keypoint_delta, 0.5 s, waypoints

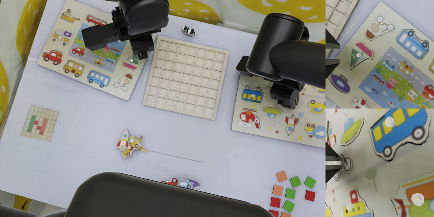R 371 792 142, 47 83 -29, 54 -1 84, 6. L -61 748 281, -4 100 -2, -28 1 96, 17. Camera 821, 0 99 16, 100 0 0

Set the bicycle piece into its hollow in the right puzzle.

R499488498493500491505500509 L516470415537502485512494473
